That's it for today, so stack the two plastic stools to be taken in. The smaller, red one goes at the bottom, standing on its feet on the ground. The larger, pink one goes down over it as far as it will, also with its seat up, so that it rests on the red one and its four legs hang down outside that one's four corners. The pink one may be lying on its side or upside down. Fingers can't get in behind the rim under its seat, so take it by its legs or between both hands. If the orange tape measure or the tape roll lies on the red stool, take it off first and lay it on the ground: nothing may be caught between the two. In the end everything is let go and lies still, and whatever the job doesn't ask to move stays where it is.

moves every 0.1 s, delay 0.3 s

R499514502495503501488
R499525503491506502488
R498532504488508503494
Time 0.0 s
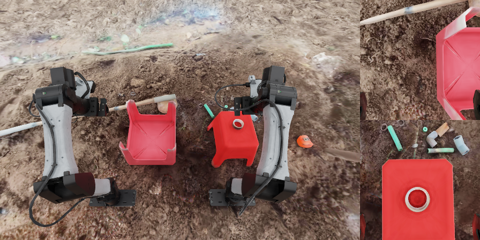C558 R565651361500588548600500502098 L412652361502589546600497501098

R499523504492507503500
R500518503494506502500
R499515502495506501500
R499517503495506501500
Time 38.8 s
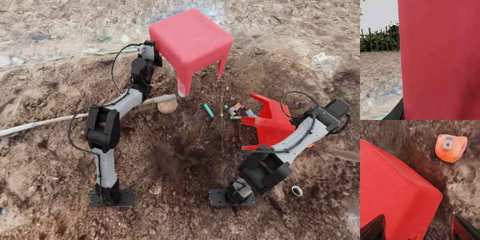C558 R622668349531585542538529412061 L470630441521473594598500478015

R488485536508510506500
R492488525506510504500
R492490524506511505495
R491490529506512507495
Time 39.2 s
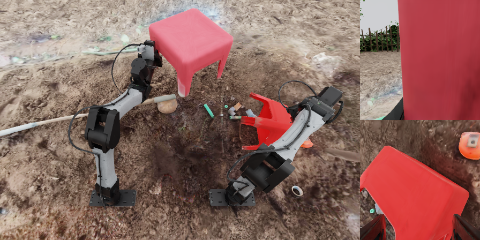C558 R618664359529583547531538413061 L470630441521473594598500478015

R488490537507512508500
R492493526505510506500
R491496525505512508500
R490497529505513509500
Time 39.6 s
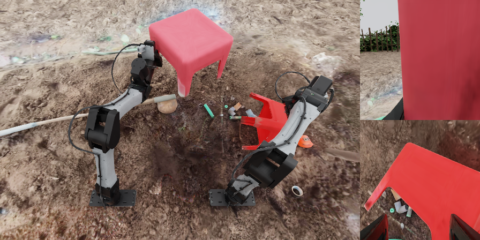C558 R614661370526582550522545414057 L470630441521473594598500478015

R485499537505514511500
R491500525504512508500
R492504523503514508500
R492505527503515509500
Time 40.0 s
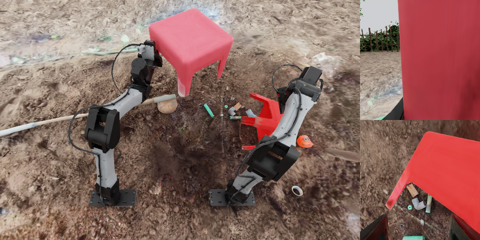C558 R609661380522582552511551415057 L470630441521473594598500478015

R489507532503515510500
R490515532501517511500
R493518529500519510500
R495517526500518508500
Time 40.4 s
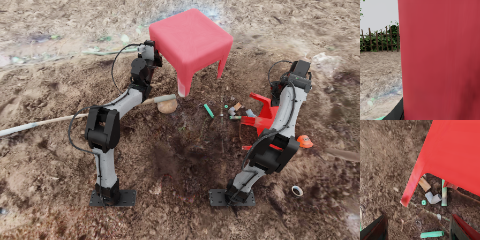C558 R604664389518583552498553416057 L470630441521473594598500478015

R499510516500515505500
R502508512500513503500
R504507511500512502500
R503509512500511502500
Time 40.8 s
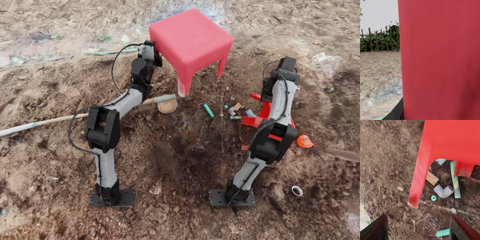C558 R599671399514586548480550416057 L470630441521473594598500478015

R502510511499510501500
R502508509499509501500
R503505508500508500500
R503504507500507499500
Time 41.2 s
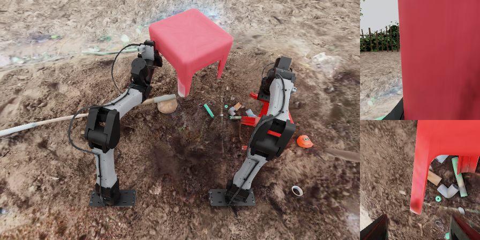C558 R599675402515588546470548418057 L470630441521473594598500478015

R503504507500506499500
R502505507499506499500
R502503507500505499500
R503501505500505498500
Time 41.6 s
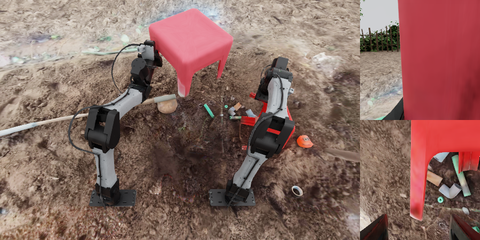C558 R598677404515588545465547419057 L470630441521473594598500478015

R503498503500504498500
R504498503500503498500
R503498503500502498500
R503499502500502498500
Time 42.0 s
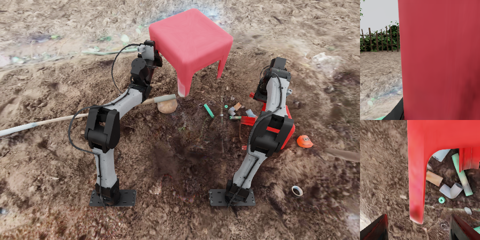C558 R598679405515589544462546420057 L470630441521473594598500478015

R502500501
hold
hold
hold
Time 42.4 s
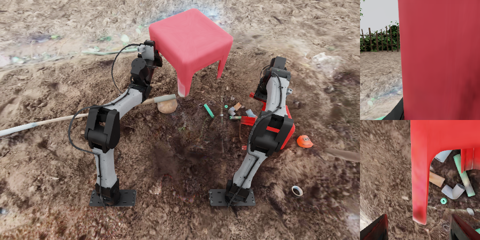C558 R599679405516588544461546420057 L470630441521473594598500478015

hold
hold
hold
R502513506
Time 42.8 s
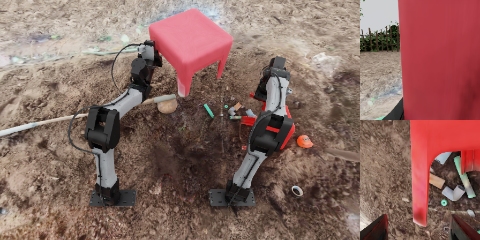C558 R599679405517588543461547421057 L470630441521473594598500478015

R504525511500500499500
R503536510
R501543504495500501500
R500540501495500502500
R500533499495500502500
R500527498495500502500
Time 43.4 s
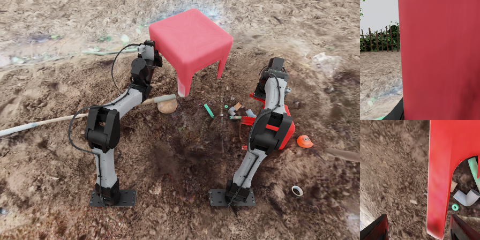C558 R601682411520586548462552423057 L470630441521473594598500478015

R499522496496500502500
R499520496496500501500
R499519496496500501500
R499522496496500501500
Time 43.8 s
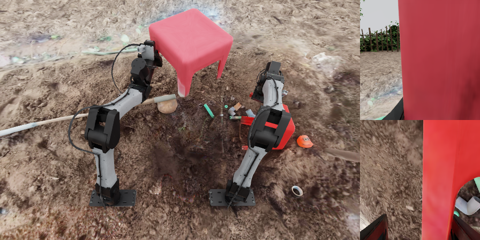C558 R602689414519586547462550423057 L470630441521473594598500478015

R499523497496500502500
R499523496496500502500
R498521495496500502500
R498518494496500502460
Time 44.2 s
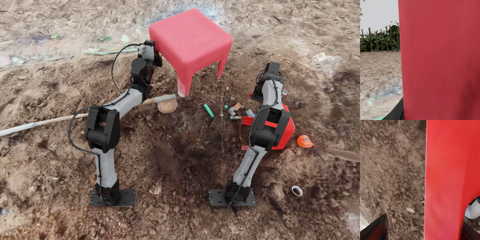C558 R603691415520586547462551423057 L470630441521473594598500478015

R497516492496500502460
R497515493496500502466
R497514492496500502483
R497514492495498501485
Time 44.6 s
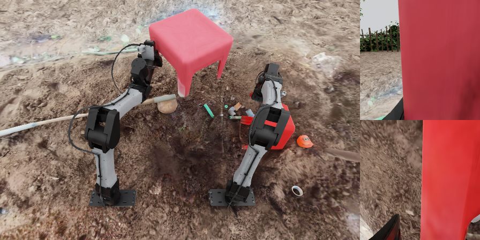C558 R603693416520586547462551423026 L470630441521473594598500478015

R497514492495496500485
R497514492495496500485
R497513492495496500490
R498513492495496500490
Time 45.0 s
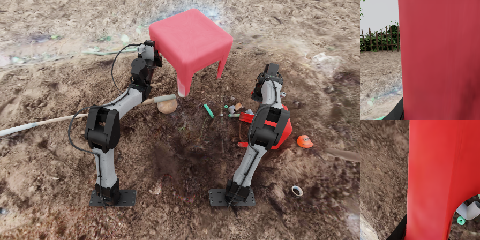C558 R603693416520586547458551425016 L470630441521473594598500478015

R498513492495496500490
R498513492495496500490
R498513492495496500490
R498512492495496500490
R498513492495496500490
R498512492495496500490
R498512492495496500490
R498512492495496500490
R499512492495496500490
R499512493495496500490
R499512493495496500490
R499511493496496500490
R499511494496496499490
R498512493495496500490
R496504490495496500490
R495495488495496500490
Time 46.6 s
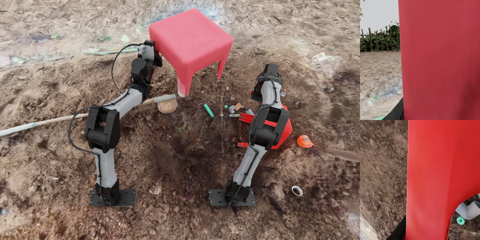C558 R603694416520586547458551425015 L470630441521473594598500478015

R491480484496496499490
R488466480496497499490
R496443478500500495487
R497425479503502494487
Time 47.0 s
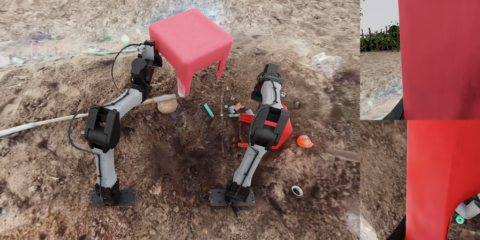C558 R600694415517587546459549423015 L470630441521473594598500478015

R502428489507502493487
R508434501512503492490
R509443507514503492490
R507451503511504493490
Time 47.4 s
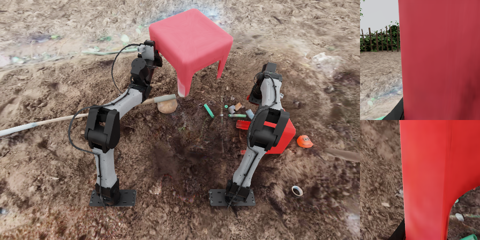C558 R595691406511594534460535415014 L470630441521473594598500478015

R507452503511504493490
R507452503511504493490
R506456503511503494490
R504468501508503496490
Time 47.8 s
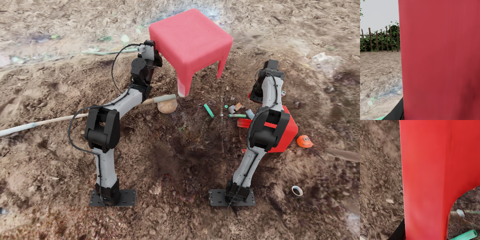C558 R595687406512593536461537416014 L470630441521473594598500478015

R502485501504502498490
hold
R500506501
R500506501
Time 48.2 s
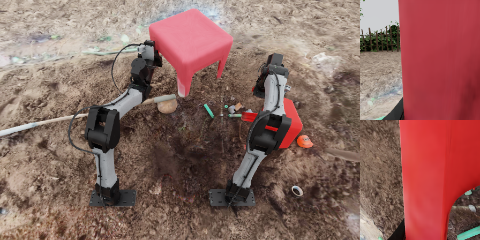C558 R597675407518588544462548421014 L470630441521473594598500478015

R500506501
R500506501
R500506501
R499506501
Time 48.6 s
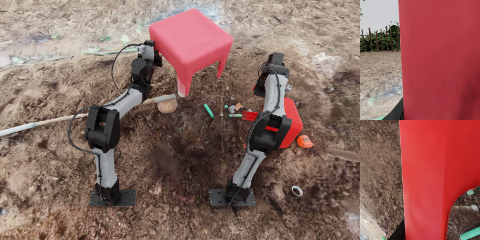C558 R597674407519587545461548422014 L470630441521473594598500478015

R499506501
R499506501
R499506501
R495503502500498495490
R492501503502496489490
R488499501502495484490
R488490494503495481490
R491478492506495478490
R494474490506496477490
R494479489504496476490
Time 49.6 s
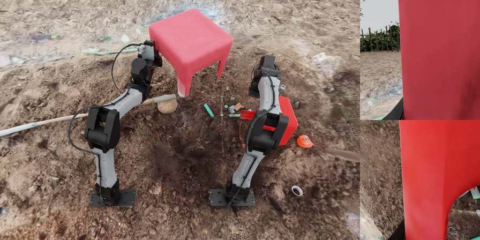C558 R593679411524585548469553421014 L470630441521473594598500478015

R494487489503496476490
R494492489501497477490
R494493488500497477490
R494493489500498477490
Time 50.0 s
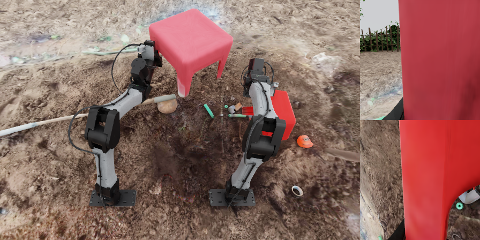C558 R588675412536574557485565426014 L470630441521473594598500478015

R494492488500498476490
R494494487500498477490
R495495487499498477490
R495496486498499477490
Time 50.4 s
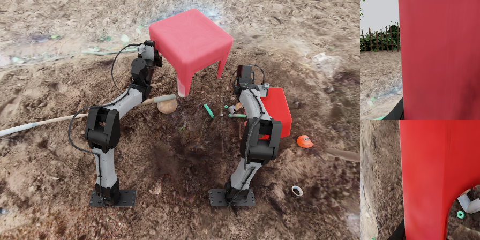C558 R583677413546564562501569428014 L470630441521473594598500478015

R494497486498500477490
R493498486497500478490
R494498485497500478490
R494499485497501478490
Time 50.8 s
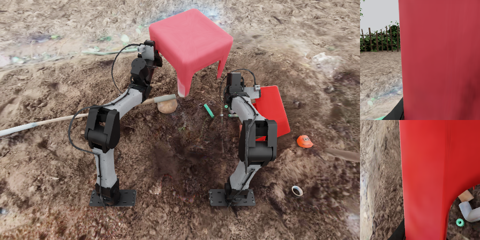C558 R577680413554552566516570431014 L470630441521473594598500478015

R494502485495501478490
R493504485494502479490
R493508485493502479490
R493514485492502480490
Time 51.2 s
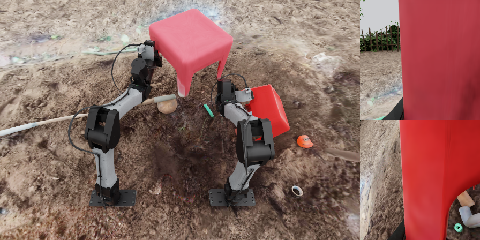C558 R572682412560541569529569434014 L470630441521473594598500478015

R493520485490502480490
R492524485488502480490
R491524485488502481490
R490523485488502481490
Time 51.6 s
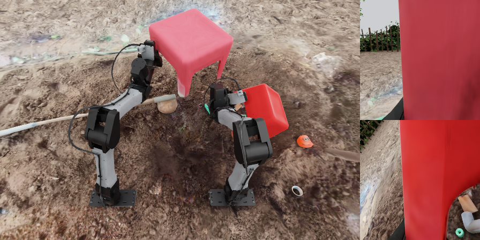C558 R567682410565528570539567437014 L470630441521473594598500478015

R490523485488503481490
R490524484487503482490
R490525484487503482490
R489525483487502483490
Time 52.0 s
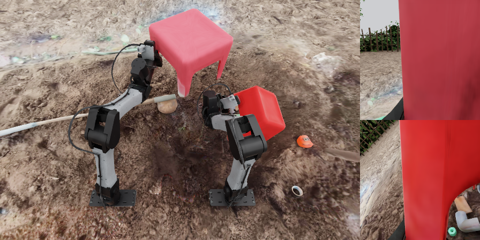C558 R562686408569520570547560436014 L470630441521473594598500478015

R489527483486502483490
R488529482486502483490
R488529483486502483490
R488530482485502483490
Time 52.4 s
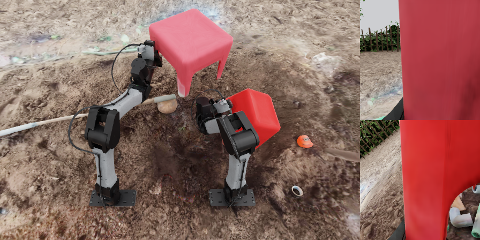C558 R556691405571513569553553434014 L470630441521473594598500478015

R488530482484502484490
R488529482484501485490
R490526484486501486490
R493523485488501487490
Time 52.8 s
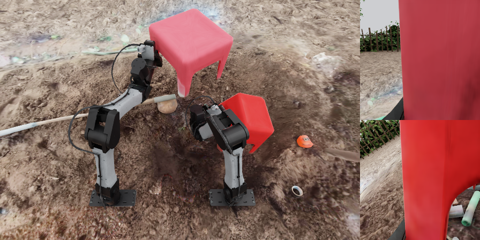C558 R550697401573508568558545432014 L470630441521473594598500478015

R498519488488501489490
R499517489487500489490
R499515491489500491490
R497517491489499491490
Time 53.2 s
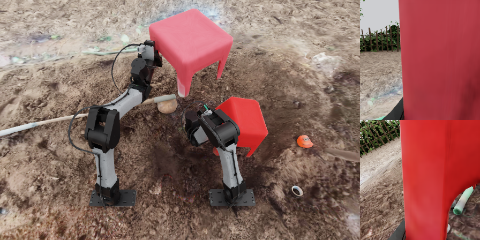C558 R545703398574505567560539430014 L470630441521473594598500478015

R497517491489499492490
R497516492490499492490
R498516492490499492490
R499516492490499492490
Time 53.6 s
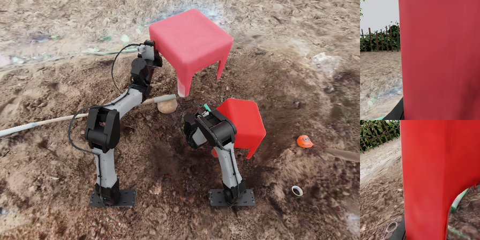C558 R544705397575504566561534429014 L470630441521473594598500478015

R500513493491499493490
R501510495491499494490
R502510495491499494490
R502509496492499494490
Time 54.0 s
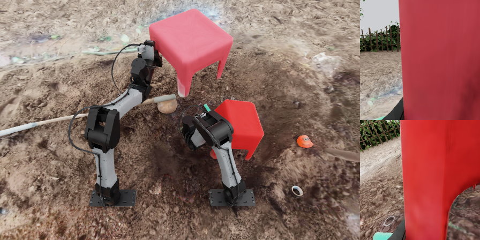C558 R542707395575503566562532428014 L470631441521473594598500478015

R502507496494499495490
R501508497494499495490
R501506498495499496490
R500503499497499498490
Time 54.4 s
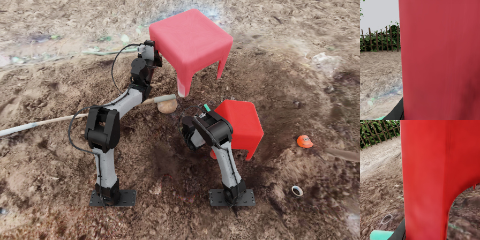C558 R543707395575503566562529427014 L470631441521473594598500478015

hold
hold
hold
hold
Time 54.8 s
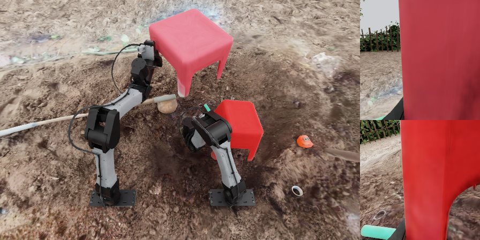C558 R543709394575503566564523426014 L470631441521473594598500478016

R499507501
R499514501501498501490
R499515501
R499515501
R499512501
R499511501501499501490
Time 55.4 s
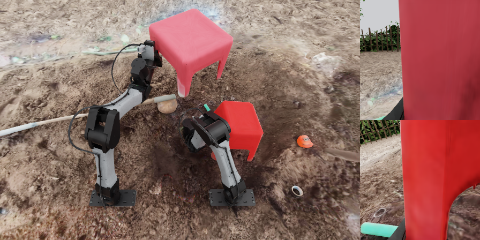C558 R543712394574503567564523427014 L470631441521473594598500478016

R498510502
R498508502501498501490
R498508502
R498508502
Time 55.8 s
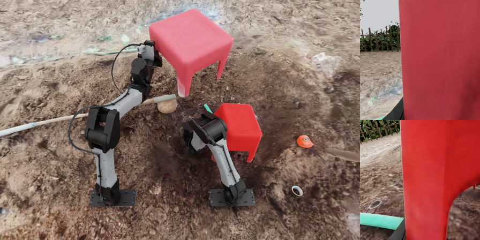C558 R543716393574504567565522427014 L470631441521473594598500478016

R499508502
R499504502502499501533
R498501503502500501533
R499501503502500502522
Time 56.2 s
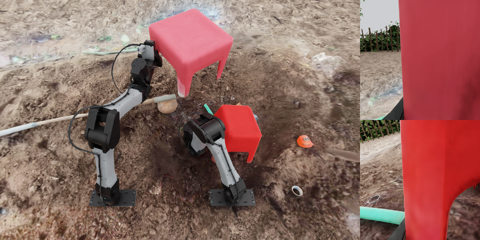C558 R543719393573504568566522428014 L470631441521473594598500478016

R499502503503500503500
R499501503504500504500
R499500503505500504500
R499500503504500504500
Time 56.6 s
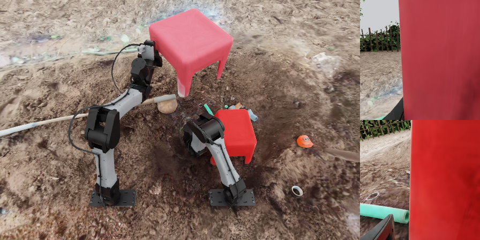C558 R543719393573504569567519428046 L470631441521473594598500478016

R499500503504500503500
R499500502503500503500
hold
hold
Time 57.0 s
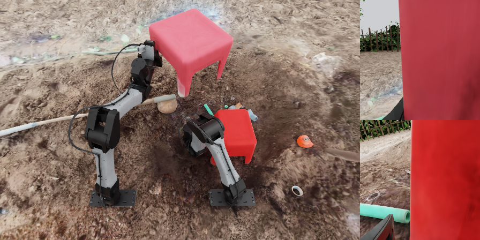C558 R543720393573504569567521428046 L470631441521473594598500478016

hold
hold
hold
R492500493500497500500
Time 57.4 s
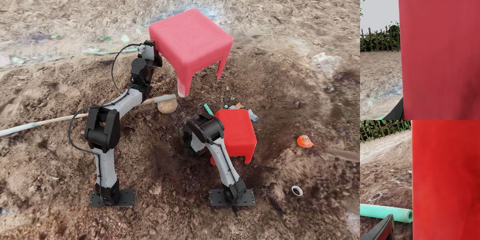C558 R542720394572504569566523429046 L470631441521473594598500478016

R483499486499494501500
R475499475498490501500
R471495469499488502500
R476488475502491504500
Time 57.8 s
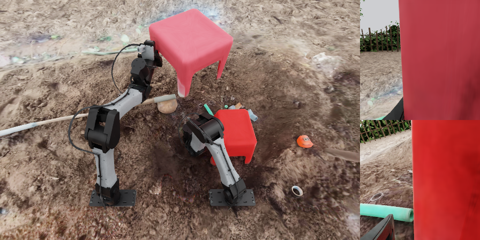C558 R541720393571504570567523430046 L470631441521473594598500478016

R473483482502490504500
R469479485501489503500
R471479487501490502500
R467470490499488501500
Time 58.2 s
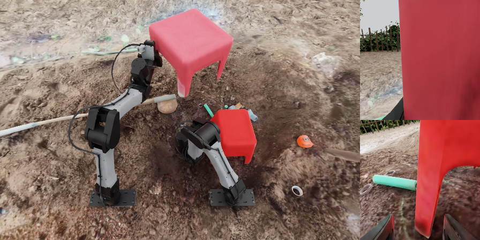C558 R532722384562508578576519438046 L470631441521473594598500478016

R466463492495487498500
R469453493495487498500
R475448495496488498500
R485449496495490497500
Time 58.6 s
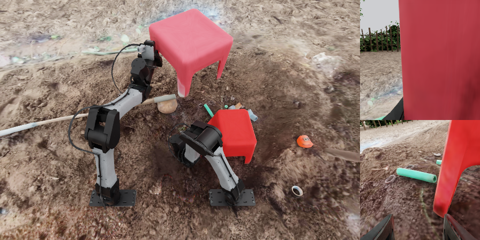C558 R522717380552510585584515447046 L470631441521473594598500478016

R491450496494491494500
R495449497494492494500
R496448497494492493500
R500446498494493494500
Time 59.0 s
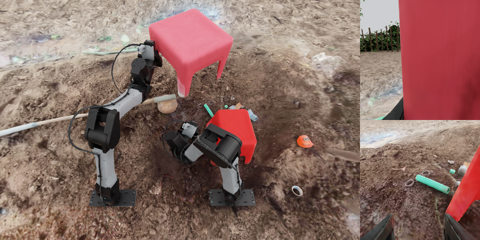C558 R516703378543515589590507456046 L470631441521473594598500478016

R503445498494493494500
R509445498494494495500
R514447498493495495500
R523450498493497496500
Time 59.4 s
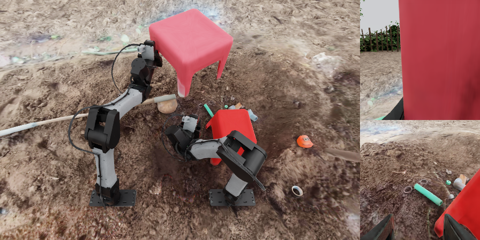C558 R517690376538521590592494462046 L470631441521473594598500478016

R529453497493498497500
R533460496492500498500
R534467495492501498500
R530473496494500499500
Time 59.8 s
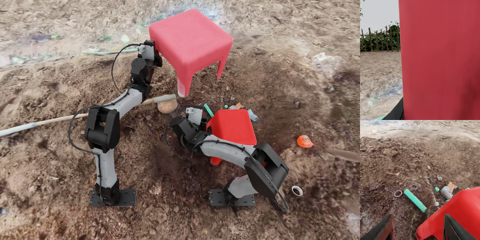C558 R524676374538528588592483466046 L470631441521473594598500478016

R532477494493501500500
R535479492492503500500
R538480491492504501500
R525482494496502501500
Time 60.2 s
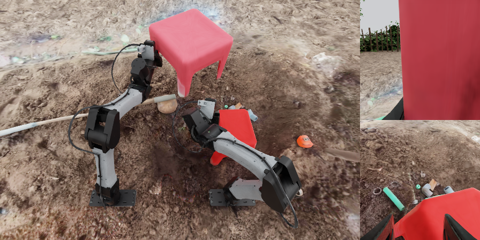C558 R536669372542537583590476465046 L470631441521473594598500478016

R525485492496502502500
R530488489493504501500
R538488487492506501500
R526486492496503502500
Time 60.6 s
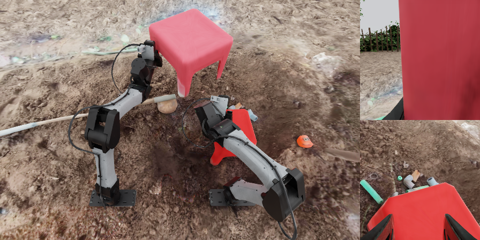C558 R548666370547546575588472462046 L470631441521473594598500478016

R525488489496504503500
R529491485494505503500
R536491482493508503500
R523489489497504502500
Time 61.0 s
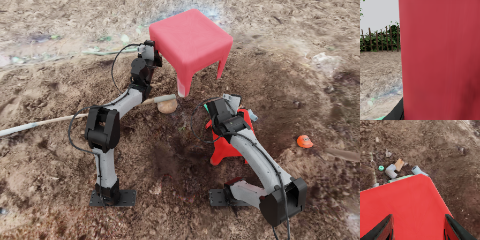C558 R559666366553554566585469457046 L470631441521473594598500478016

R521490488497504503500
R526492483496507504500
R532492480496509504500
R532491479497510505500
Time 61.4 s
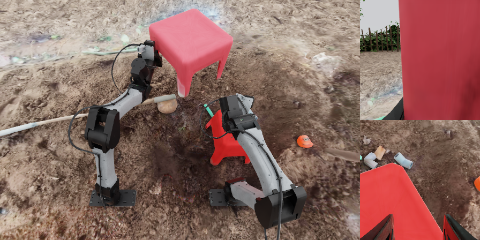C558 R570666361558561554581468450046 L470631441521473594598500478016

R532492478497511505500
R528492480498509505500
R527493479499510505500
R528495477498511505500
